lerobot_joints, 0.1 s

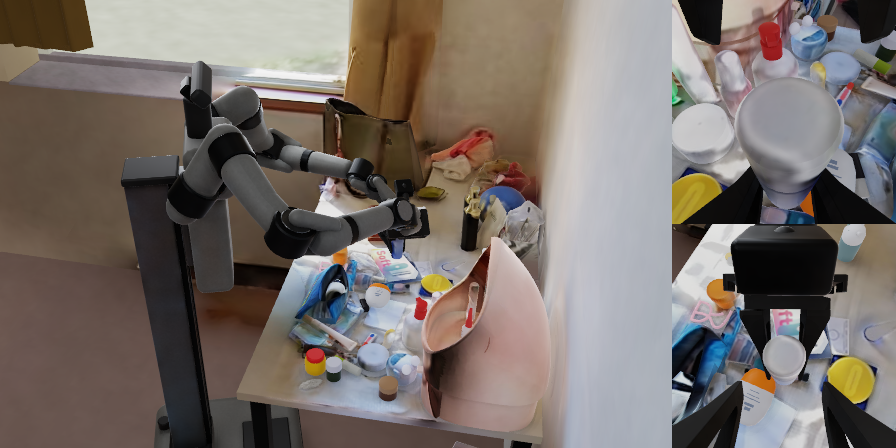R joints -55 53 -57 -102 33 16 -55, 460 -54 235, -1 71 -70, 100 1 0, 50. L joints -18 35 -31 -106 11 17 -61, 460 -21 154, 1 -87 -50, -100 -1 0, 29. Camera 97 -1530 1287, 11 82 -56, 99 -13 0
{"right_j1.pos": -54.6, "right_j2.pos": 53.3, "right_j3.pos": -57.1, "right_j4.pos": -102.4, "right_j5.pos": 33.0, "right_j6.pos": 15.9, "right_j7.pos": -54.9, "right_grip.pos": 55, "left_j1.pos": -18.1, "left_j2.pos": 34.9, "left_j3.pos": -30.9, "left_j4.pos": -105.9, "left_j5.pos": 10.9, "left_j6.pos": 16.7, "left_j7.pos": -60.5, "left_grip.pos": 32}

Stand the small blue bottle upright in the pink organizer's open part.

{"right_j1.pos": -54.7, "right_j2.pos": 53.2, "right_j3.pos": -56.9, "right_j4.pos": -102.2, "right_j5.pos": 32.9, "right_j6.pos": 15.9, "right_j7.pos": -55.1, "right_grip.pos": 56, "left_j1.pos": -18.1, "left_j2.pos": 34.9, "left_j3.pos": -31.0, "left_j4.pos": -105.7, "left_j5.pos": 10.8, "left_j6.pos": 16.5, "left_j7.pos": -60.7, "left_grip.pos": 20}
